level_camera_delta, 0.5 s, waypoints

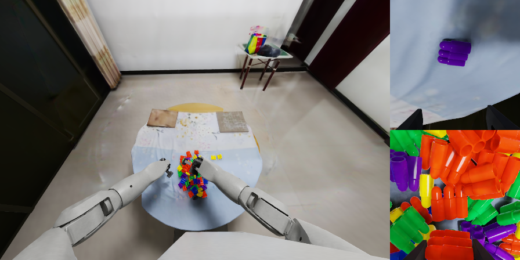R -11 972 334, -21 97 12, 40 -3 92, 37. L -278 955 352, -39 88 27, -58 -1 -82, 52. Base. Camera 1059, 0 80 60, 100 0 0

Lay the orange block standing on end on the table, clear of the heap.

R502469502501500501496 L500500500500500500501 B500500500
